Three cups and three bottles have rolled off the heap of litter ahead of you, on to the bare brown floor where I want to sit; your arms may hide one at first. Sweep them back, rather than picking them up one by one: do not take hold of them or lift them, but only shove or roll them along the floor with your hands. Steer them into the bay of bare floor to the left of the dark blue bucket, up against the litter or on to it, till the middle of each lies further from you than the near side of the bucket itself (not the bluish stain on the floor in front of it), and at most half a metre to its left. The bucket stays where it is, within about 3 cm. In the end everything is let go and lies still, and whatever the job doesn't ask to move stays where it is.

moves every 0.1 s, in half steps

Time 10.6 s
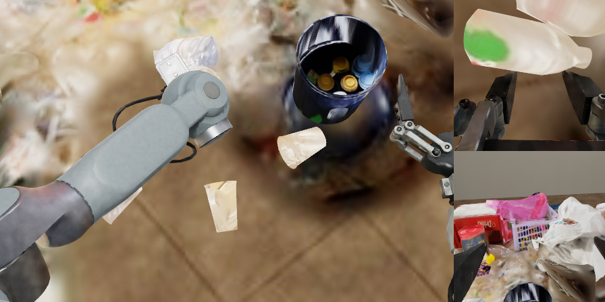C573 R566672325489509599599501511102e606673164 L487797350498596529586487549045e440681268

L412504565511522511500
L416502561511522511500e483486509
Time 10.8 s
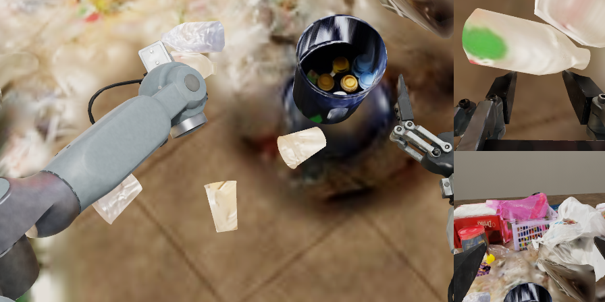C573 R566672325489509599599501511102e606673164 L478797357498594534591488540045e438679269

L439502544508518508500
L458502532506510504500
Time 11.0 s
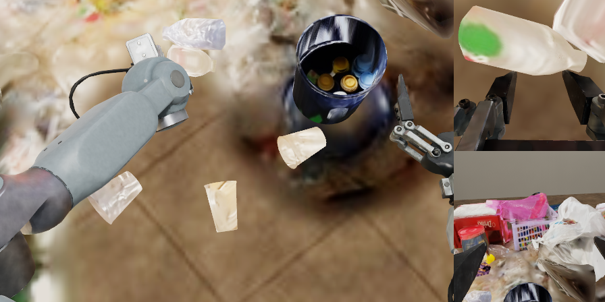C573 R566672325489509599599501511102e606673164 L473797362497593537593489535045e437678270

L479500515504506502500
L490502501
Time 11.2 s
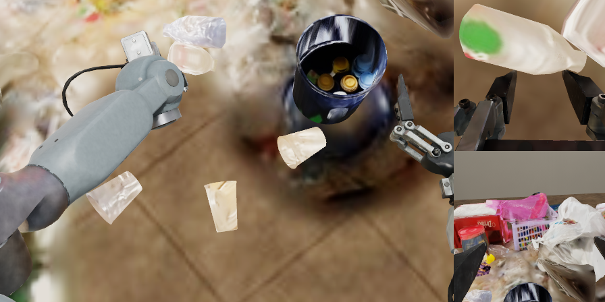C573 R566672325489509599599501511102e606673164 L471797363497593538593489534045e437678270

hold
hold
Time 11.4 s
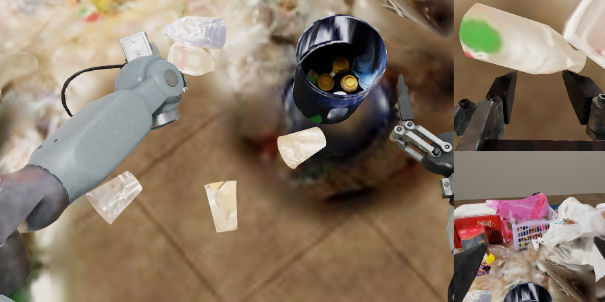C573 R566672325489509599599501511102e606673164 L470797363497593538594489534045e436677270

hold
hold
L515484489496500500500
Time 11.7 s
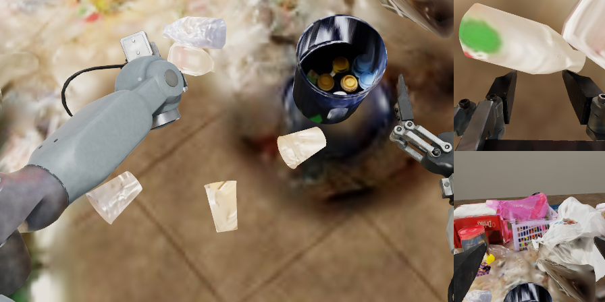C573 R566672325489509599599501511102e606673164 L470797363497593538594489534045e436677270

L527466478494500500500
L552434469494496496500
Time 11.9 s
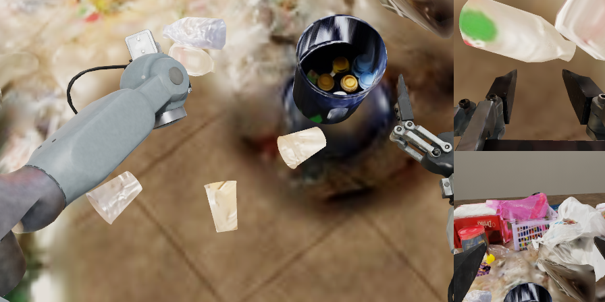C573 R566672325489509599599501511102e606673164 L473792360496594534593491535045e434677269

L564414460492492494500
L587422455493484490500
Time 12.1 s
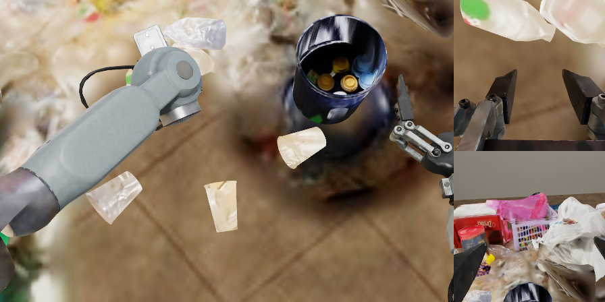C573 R566672325489509599599501511102e606673164 L479784355496595531591491540045e432677268

L597440450493476490500
L608470442493472490500e545542477
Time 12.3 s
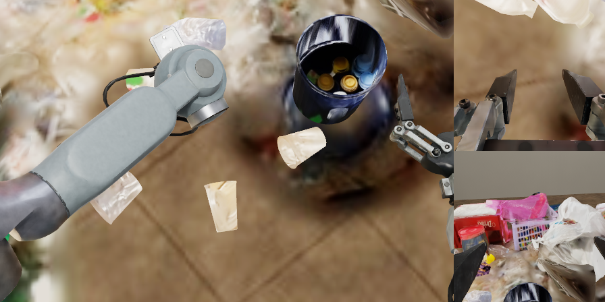C573 R566672325489509599599501511102e606673164 L489779350496596528586489549045e435679267

L614490443495470488500e562546476
L614502441493470488500
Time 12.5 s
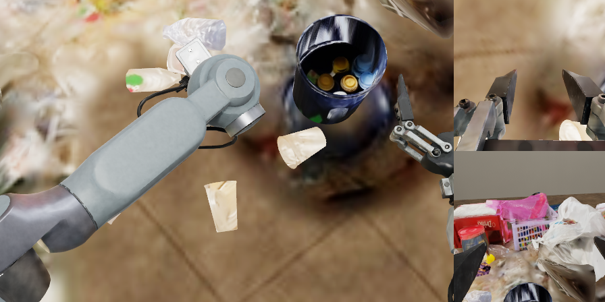C573 R566672325489509599599501511102e606673164 L501779344497596526580487559045e442684265

L607500446493470490500
L611498454493470486500
